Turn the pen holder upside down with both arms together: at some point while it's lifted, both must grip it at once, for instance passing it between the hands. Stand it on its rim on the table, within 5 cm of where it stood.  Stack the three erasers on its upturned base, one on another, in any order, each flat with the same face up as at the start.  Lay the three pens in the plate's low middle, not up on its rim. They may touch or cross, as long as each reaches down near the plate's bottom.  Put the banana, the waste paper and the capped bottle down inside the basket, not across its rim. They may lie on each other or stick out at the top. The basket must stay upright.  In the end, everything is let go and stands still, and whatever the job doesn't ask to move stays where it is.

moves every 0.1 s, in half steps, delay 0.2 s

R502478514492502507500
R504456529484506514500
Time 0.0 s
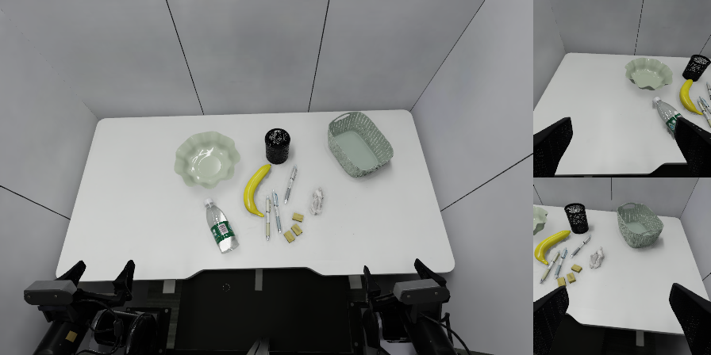C564 R562667276494550587599496509100 L409661277505550587600495497100

R498432557473510522500
R497420581468514524500
R490432591472514520462
R486448591478514513462
R481460587481512511476
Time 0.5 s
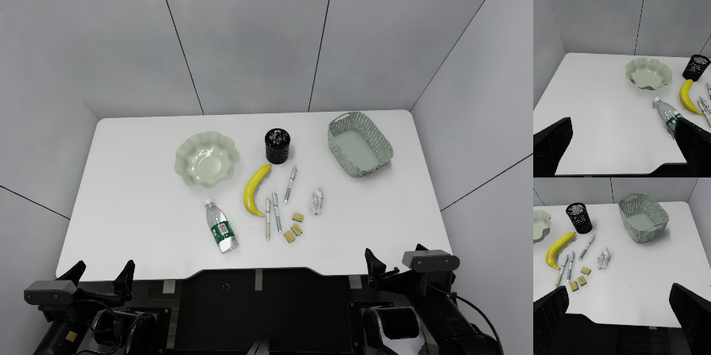C564 R561658285490562578599510505093 L409661277505550587600495497100

R487472563488512505500
R484478564492514503500
R477484569489512504500
R468484582487512504500
R476488562490508502500
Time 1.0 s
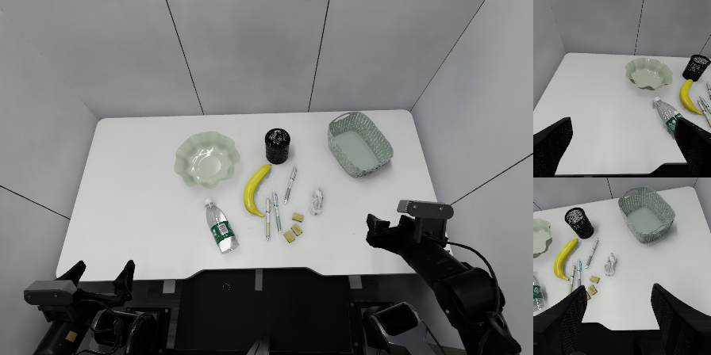C564 R557652299490572569599517497062 L409661277505550587600495497100

R471494562493508501500
R464498567493508501500
R456500579490508502500
R468500560496506500500
R463504557496506500500
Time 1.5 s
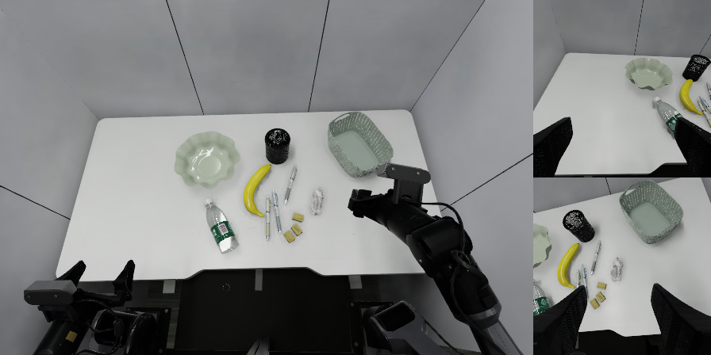C564 R550651311493578562598518489062 L409661277505550587600495497100

R456510561495506497500
R446512572494508499500
R462512555496506498500
R459516551496508498500
R454518553498508499500
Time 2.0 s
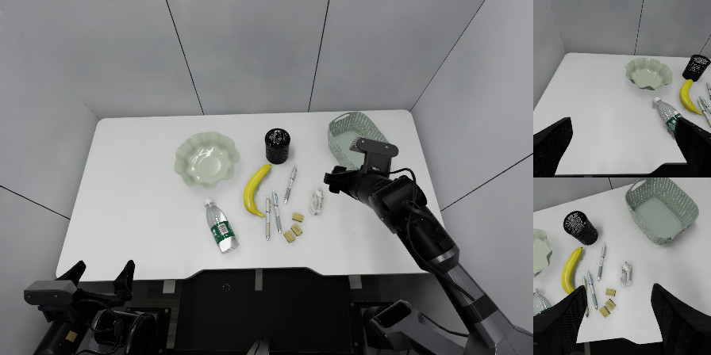C564 R541655323495583556597517483062 L409661277505550587600495497100

R443524561496508498500
R459520547499506497500
R455522545499504497500
R450528547499506497500
R437534554499506497500
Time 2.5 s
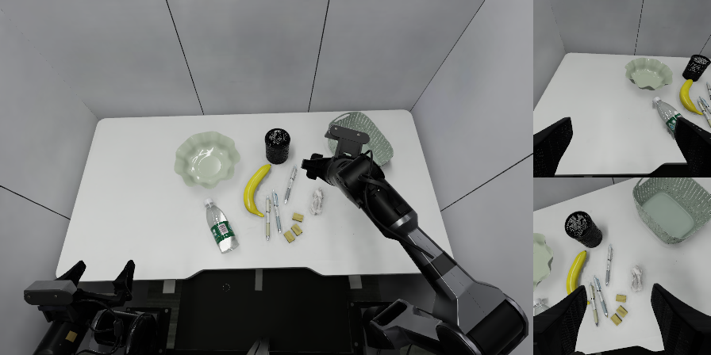C564 R531660332499585552596515478062 L409661277505550587600495497100

R454526542
R454530538501504498500
R448534537501504498500
R437542542500506496500
R453532532
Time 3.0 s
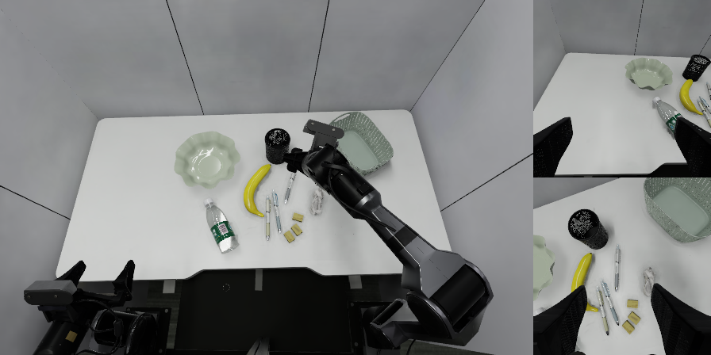C564 R522667338502587550596513474062 L409661277505550587600495497100

R454536529
R453540528502504496500
R441548533502504496500
R454538526
R453540523502504496500
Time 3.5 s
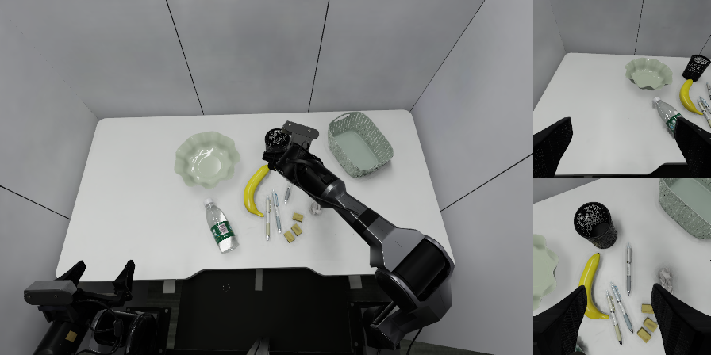C564 R510677344506588548595510470062 L409661277505550587600495497100

R451546522
R442556522502504496500
R458544517
R457544514503502495500
R453548514503504495500
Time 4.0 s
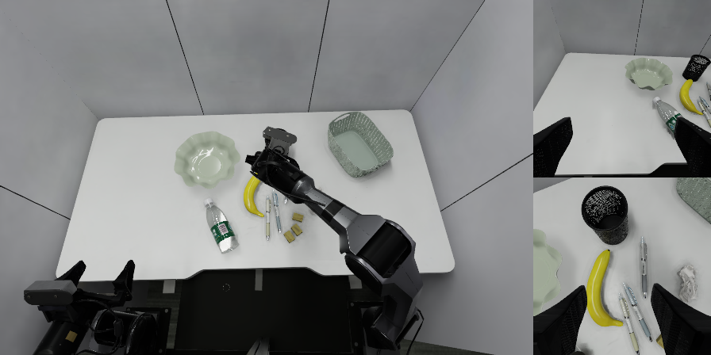C564 R501688347509588546594507468062 L409661277505550587600495497100

R445560515503504495500
R462548510
R466550505503502495500
R464554505503504495500
R457560505503504495500
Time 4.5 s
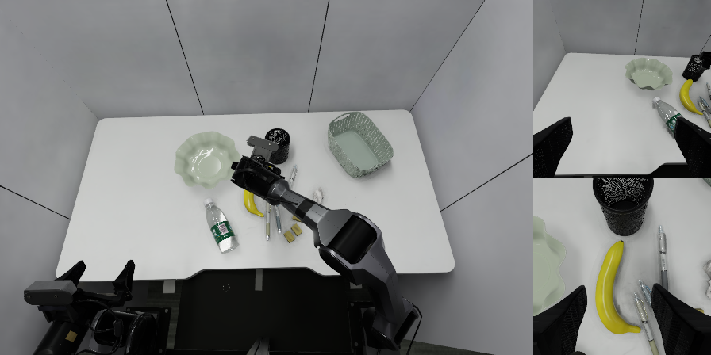C564 R492699348512588546594505466062 L409661277505550587600495497100

R466550505503502495500
R474544503503502495500
R480536504
R483534503
R485530504504500496500
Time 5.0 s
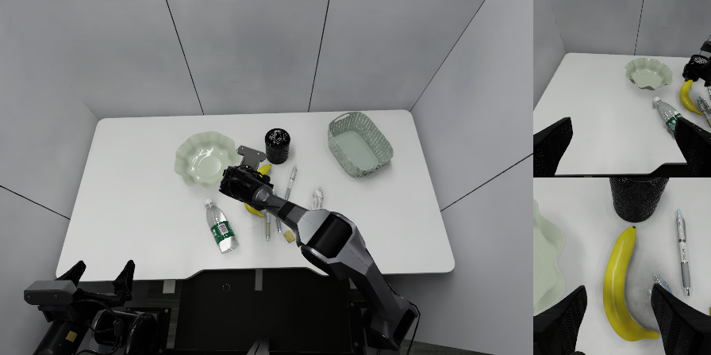C564 R486709348514588545593503464062 L409661277505550587600495497100

R485524504
R486518506
R488514505
R488514505503500499500
R488514505
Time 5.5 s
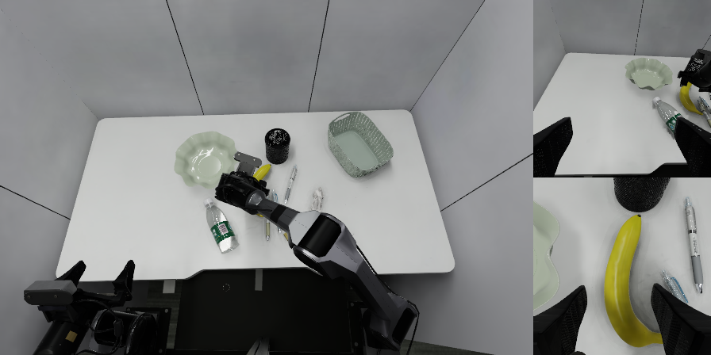C564 R484715347517588545593501463062 L409661277505550587600495497100

R488516505
R492510503
R496504504
R496500504
R496498507
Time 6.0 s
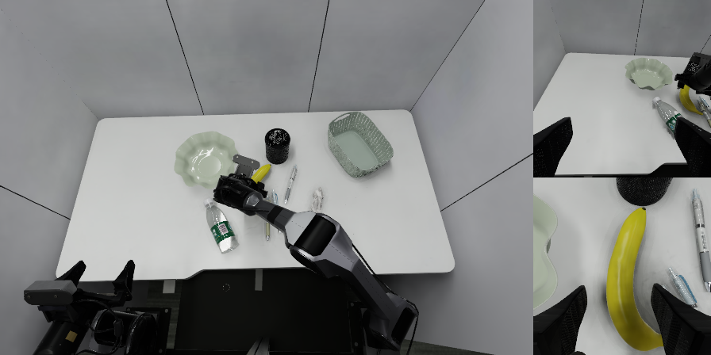C564 R482718347517588545593501463062 L409661277505550587600495497100

R496498507
R496498507
R497500505
R497500505
R497500505
R496500503
R496500503
R496500503
R498500504
R498498504
R498498504
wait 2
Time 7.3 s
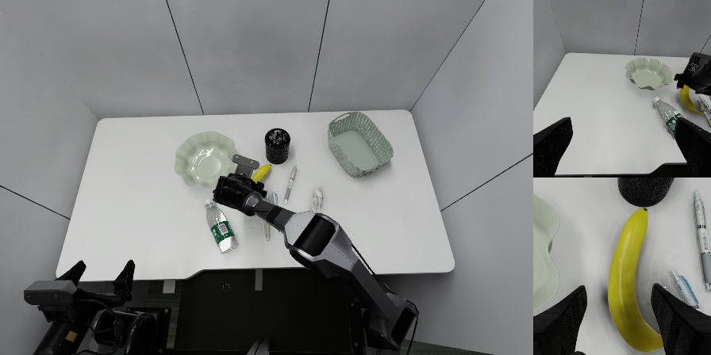C564 R482718347517587546593501463062 L409661277505550587600495497100

hold
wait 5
R501520503501502498500
R502534505
R504542506
R504536504498502499500
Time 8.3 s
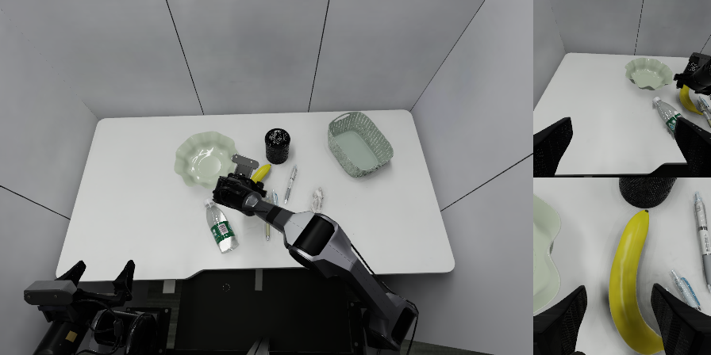C564 R482720348518587547593501463062 L409661277505550587600495497100

R504530504
R507526504
R505522503
R505520503
R507516504
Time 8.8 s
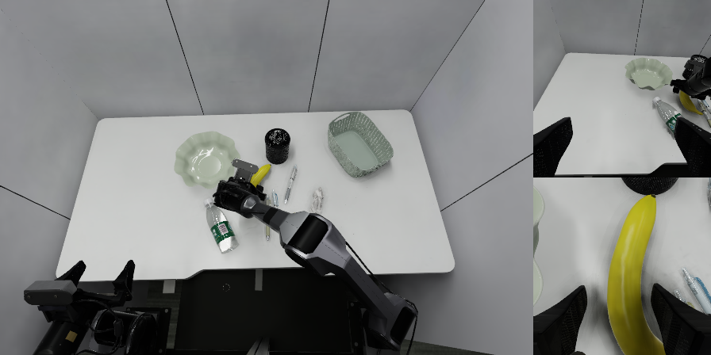C564 R481726348518587546593500463062 L409661277505550587600495497100

R508518502
R508520502
R509516500
R511512501
R511508501
